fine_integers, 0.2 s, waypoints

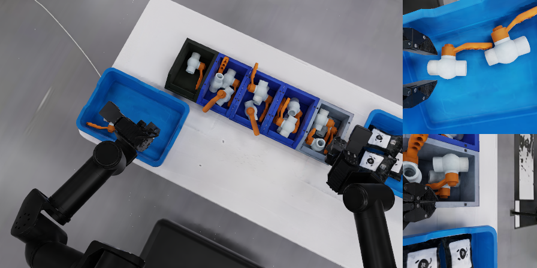R 621 -171 70, 58 1 -82, 2 -100 0, 3. L 357 388 43, 13 -3 -99, 96 -24 14, 48. Camera 210 125 1410, 17 8 -98, 45 -89 0
62085,-17085,6991,-29894,-268,-9467,276,35681,38841,4255,23871,18699,1300,4826

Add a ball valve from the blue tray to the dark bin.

61932,-17129,6799,-29917,-297,-9418,0,35870,38880,2813,23872,18688,1333,4926
